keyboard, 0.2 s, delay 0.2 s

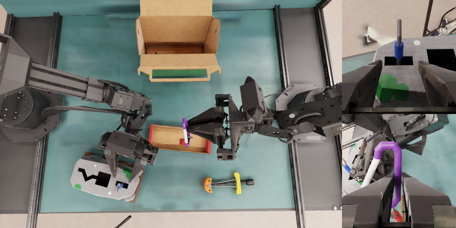R 57 468 62, -97 26 1, 10 35 93, 5. L -117 566 -59, -27 38 -88, -96 -2 29, 39. Camera 681, 2 98 19, 100 -2 0

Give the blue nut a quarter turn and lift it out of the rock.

R> x5 L> z2
